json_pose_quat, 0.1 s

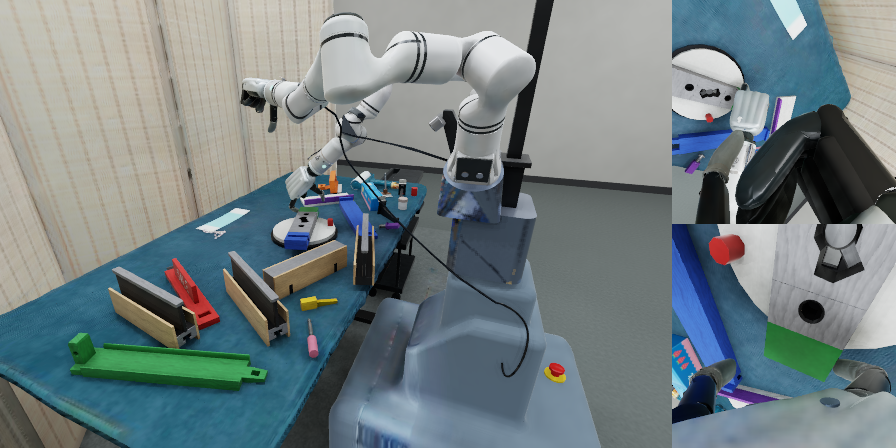R 505 -105 71, -15 -48 -86, 83 42 -37, 86, tips -5 74 141, -12 148 152, -15 87 76, -34 79 72, -51 80 66. L 553 53 368, 26 -52 -81, 66 -51 54, 76, tips 5 76 139, 18 144 151, 21 87 84, 37 78 73, 54 80 67. Camera 1 906 486, 34 -85 -40, -93 -37 -1
{"right": {"position": [0.505, -0.105, 0.071], "rotation": [0.056, 0.475, 0.840, -0.254], "gripper": 0.086, "thumb": [-0.005, 0.074, 0.141], "index": [-0.012, 0.148, 0.152], "middle": [-0.015, 0.087, 0.076], "ring": [-0.034, 0.079, 0.072], "little": [-0.051, 0.080, 0.066]}, "left": {"position": [0.553, 0.053, 0.368], "rotation": [0.307, 0.870, 0.386, 0.013], "gripper": 0.076, "thumb": [0.005, 0.076, 0.139], "index": [0.018, 0.144, 0.151], "middle": [0.021, 0.087, 0.084], "ring": [0.037, 0.078, 0.073], "little": [0.054, 0.080, 0.067]}}

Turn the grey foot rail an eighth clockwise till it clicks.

{"right": {"position": [0.481, -0.112, 0.070], "rotation": [0.037, 0.525, 0.811, -0.256], "gripper": 0.092, "thumb": [-0.005, 0.075, 0.141]}, "left": {"gripper": 0.082, "thumb": [0.005, 0.077, 0.139], "index": [0.018, 0.143, 0.151]}}
